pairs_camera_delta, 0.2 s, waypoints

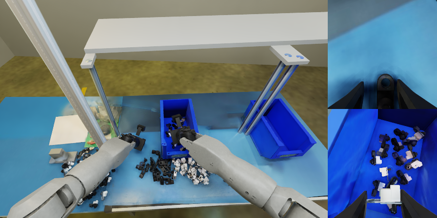R 73 134 884, -16 5 99, 95 -27 17, 41. L -145 211 1010, 21 22 95, 91 31 -27, 41. Base. Camera 909, 0 -66 -75

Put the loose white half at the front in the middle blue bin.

R: position x=-5 y=-2 z=+28 rotation rx=+2.6 ry=+0.7 rz=-0.3 grip=-11 | L: position x=+0 y=+0 z=+0 rotation rx=+0.6 ry=-0.2 rz=+0.0 grip=+1 | base forward=+0 left=+0 turn_left=+0.0
